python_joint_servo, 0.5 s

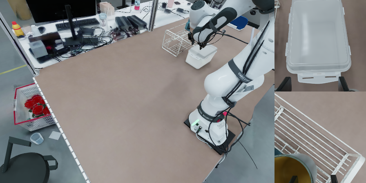R joints 13 30 26 -87 -13 126 3, 610 -101 247, 17 14 -98, 62 -78 -1, 49. L joints -24 -7 -15 -145 -53 146 97, 365 165 197, -3 -52 -85, -100 5 0, 69. Camera -51 1148 750, 46 -47 -75, -64 -76 8
right.servo_j([0.228, 0.531, 0.459, -1.512, -0.228, 2.205, 0.050])
right.gripper.move(0.049)
left.servo_j([-0.426, -0.113, -0.255, -2.524, -0.933, 2.545, 1.689])
left.gripper.move(0.069)

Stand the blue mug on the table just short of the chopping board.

right.servo_j([0.230, 0.523, 0.455, -1.544, -0.244, 2.253, 0.072])
right.gripper.move(0.015)
left.servo_j([-0.426, -0.113, -0.255, -2.524, -0.933, 2.546, 1.689])
